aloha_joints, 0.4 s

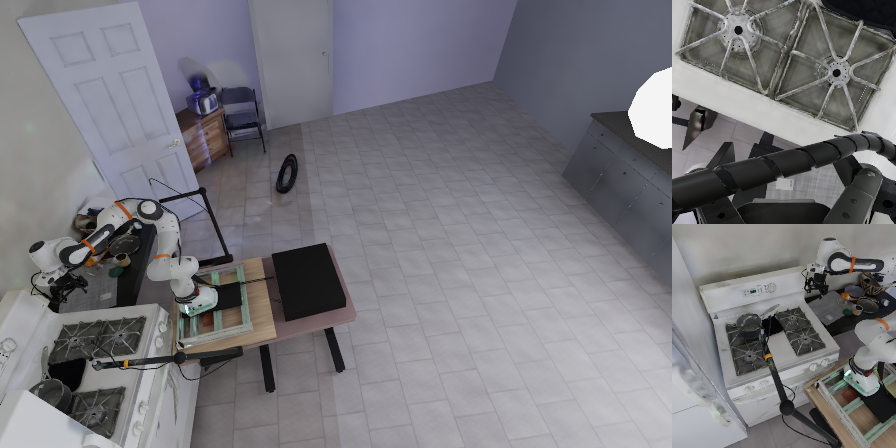R joints -92 54 110 -123 -42 99 -70, 483 20 234, -4 12 -99, 97 26 -1, 89. Camera -526 1364 1767, -19 -69 -70, -96 26 0
[-1.600, 0.939, 1.914, -2.151, -0.740, 1.720, -1.224, 1.00]

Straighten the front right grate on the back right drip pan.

[-1.603, 0.956, 1.919, -2.136, -0.738, 1.711, -1.229, 1.00]
